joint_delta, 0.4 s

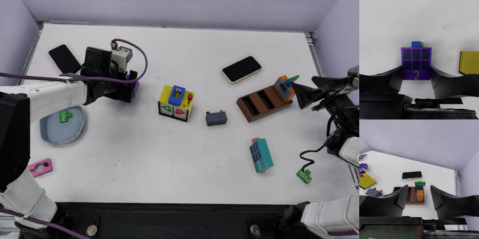R joints -32 93 31 63 -55 1, 390 -382 159, 92 40 2, 40 -92 0, 68. L joints -14 108 62 -3 5 2, 431 182 30, 61 -24 -75, -33 -94 3, 72. Camera -2 8 698, 44 -3 -90, 0 -100 3

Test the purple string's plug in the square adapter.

R500500500500500500501 L487530762141655190459
